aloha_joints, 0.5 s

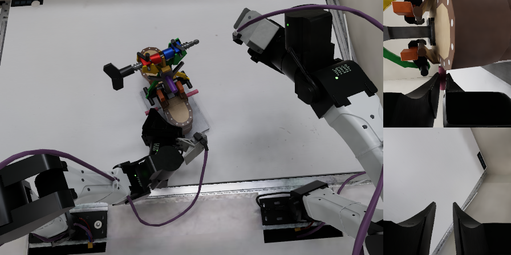R joints 17 68 65 -32 6 -47, 351 -241 248, 81 14 -57, 55 -54 64, 25. L joints -69 99 29 46 -56 63, 266 56 97, 96 -18 -22, -24 -8 -97, 10. Camera -30 -28 804, 33 -1 -94, -7 -100 -1
[-1.197, 1.734, 0.513, 0.806, -0.976, 1.099, 0.12, 0.305, 1.195, 1.138, -0.557, 0.109, -0.815, 0.29]

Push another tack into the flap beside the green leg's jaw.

[-1.199, 1.764, 0.553, 0.796, -0.983, 1.088, 0.00, 0.305, 1.195, 1.138, -0.557, 0.109, -0.815, 0.30]
